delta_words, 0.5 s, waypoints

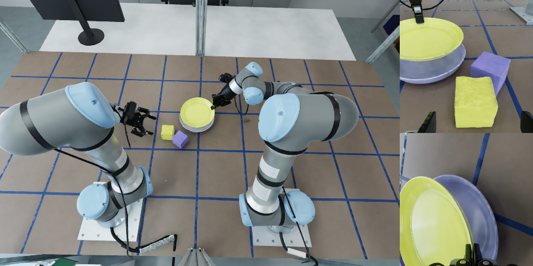R 90 907 636, -54 83 -13, 81 56 19, 6. L -214 908 515, 85 53 -6, -7 0 -100, 88. Camera 996, 2 88 47, 100 -2 0

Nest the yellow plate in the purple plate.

R left 2 down 31 near 3 tipleft 1 close 5 L right 0
